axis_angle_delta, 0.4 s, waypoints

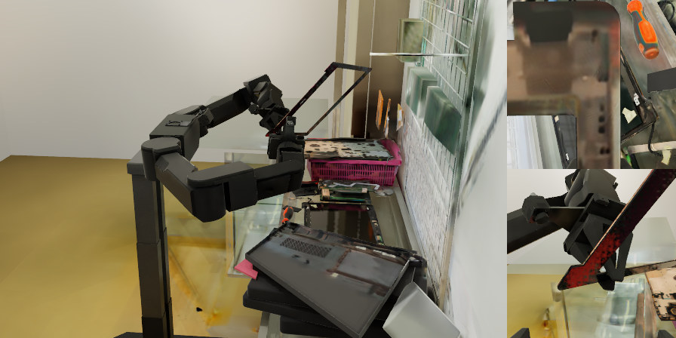R 477 -148 263, -17 98 12, 98 18 -9, 57. L 460 35 217, 30 -80 -52, -61 26 -75, 17. Base. Camera 543 -1787 759, -9 94 -34, 100 10 0

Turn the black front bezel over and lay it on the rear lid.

right position: -0.7 2.4 1.5; rotation: 0.96 0.07 0.27 14.5; gripper: 5.8
left position: -0.6 -1.0 1.3; rotation: -0.25 -0.68 -0.69 16.1; gripper: 0.0
base: 0.0 0.0 0.0
